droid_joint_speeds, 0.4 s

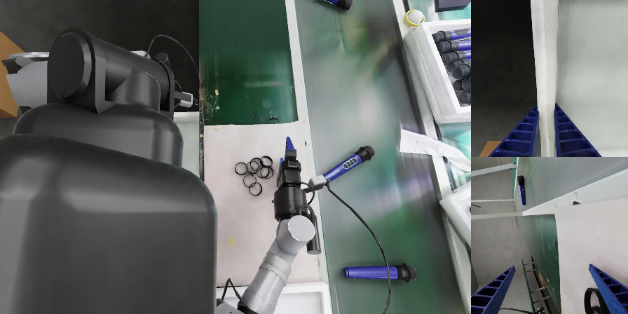R joints -46 -4 58 -51 -119 30 -97, 323 251 68, 13 92 -36, -4 -36 -93, 103. L joints 54 20 19 -107 42 58 122, -92 429 -53, 0 1 -100, 2 -100 -1, 21. Camera 163 0 874, 0 27 -96, 100 -1 0

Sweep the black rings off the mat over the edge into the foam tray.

[-0.02, 0.02, 0.03, 0.09, -0.13, 0.01, -0.11, 0.00, -0.07, 0.02, -0.03, -0.05, -0.07, 0.07, -0.12, 0.90]
